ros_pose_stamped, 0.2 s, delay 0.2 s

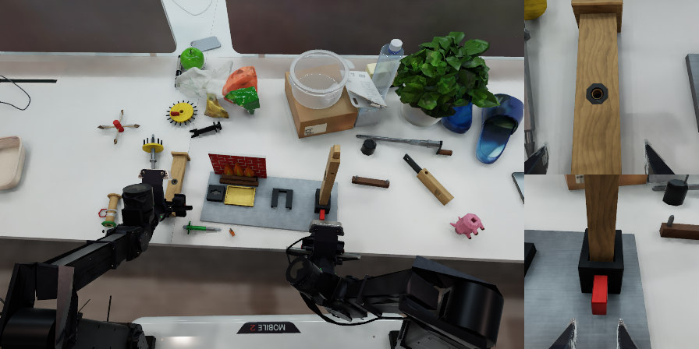R 263 -135 48, 92 -13 -37, -14 -99 2, 25. L 373 265 46, 74 -8 -67, -10 -100 1, 60. Camera -20 -14 863, 48 3 -88, -2 -100 -4
right_pose: {position: {x: 0.2633, y: -0.1352, z: 0.0477}, orientation: {x: 0.827, y: -0.052, z: 0.558, w: 0.044}}
right_gripper: {position: 0.0250}
left_pose: {position: {x: 0.3728, y: 0.2649, z: 0.0463}, orientation: {x: 0.913, y: -0.043, z: 0.406, w: 0.024}}
left_gripper: {position: 0.0605}

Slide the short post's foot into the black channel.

right_gripper: {position: 0.0262}
left_pose: {position: {x: 0.3758, y: 0.2642, z: 0.0483}, orientation: {x: 0.910, y: -0.045, z: 0.411, w: 0.025}}
left_gripper: {position: 0.0600}
